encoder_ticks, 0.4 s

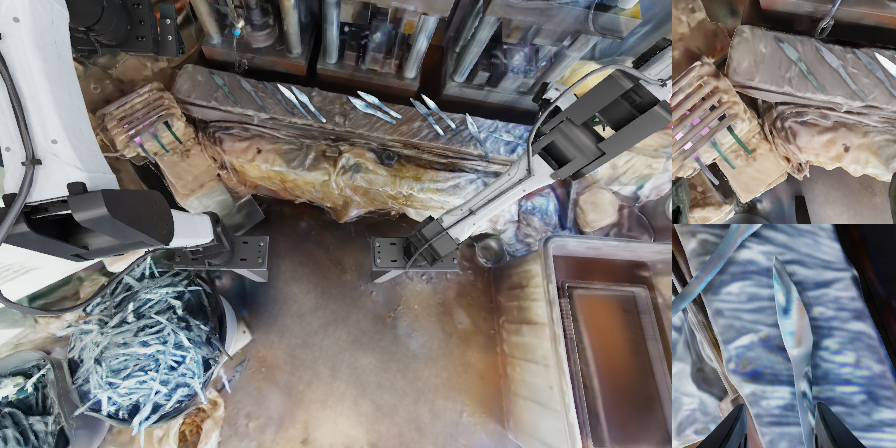R joints -54 126 114 -90 -19 -114, 264 -506 626, 14 35 -93, 85 -52 -6, 34. L joints 13 76 99 -83 5 11, 273 278 831, 50 2 -87, 1 -100 -1, 98. Camera -136 -4 1216, 29 -5 -96, 0 -100 5
1431,3477,3341,1025,1837,751,34,2201,2913,3174,1098,2109,2176,98

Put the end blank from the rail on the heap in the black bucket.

1440,3443,3212,1179,1835,762,34,2201,2913,3174,1098,2109,2176,98
